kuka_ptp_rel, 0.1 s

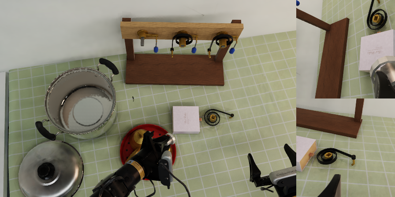R joints 7 -1 1 -6 23 2, 172 -289 153, 94 5 -34, 9 -99 8, 100. L joints -49 79 -36 22 -10 42, 246 0 163, 51 -69 -52, -70 3 -72, 20. Camera 95 74 987, 33 -5 -94, -15 -99 0

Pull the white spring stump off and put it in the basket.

L: PTP_REL {A1 -0.81, A2 -0.06, A3 -0.28, A4 1.61, A5 2.12, A6 1.76}
L: GRIP(0.0)
